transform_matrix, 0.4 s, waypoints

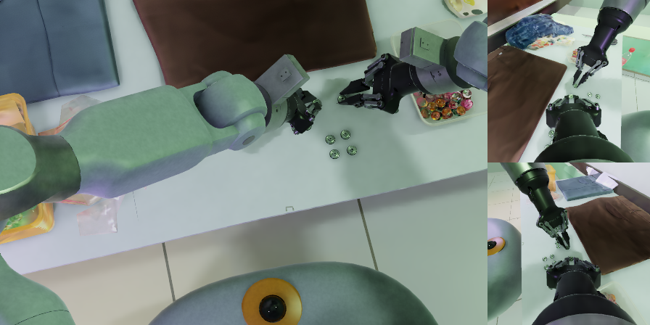R 492 -194 21, 20 54 -82, 94 -34 0, 14. L 493 -146 23, 21 -53 -82, -93 -38 0, 14. Camera 96 66 1229, 26 -6 -96, -22 -97 0
right matrix: 0.280 0.939 0.197 0.492 0.768 -0.343 0.541 -0.194 0.576 0.000 -0.818 0.021; gripper: 0.014
left matrix: 0.310 -0.926 0.214 0.493 -0.760 -0.377 -0.530 -0.146 0.572 0.001 -0.820 0.023; gripper: 0.014

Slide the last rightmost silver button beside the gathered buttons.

right matrix: 0.187 0.974 0.125 0.468 0.797 -0.225 0.561 -0.189 0.575 -0.005 -0.818 0.009; gripper: 0.000
left matrix: 0.238 -0.956 0.170 0.467 -0.788 -0.293 -0.542 -0.148 0.568 -0.005 -0.823 0.011; gripper: 0.000
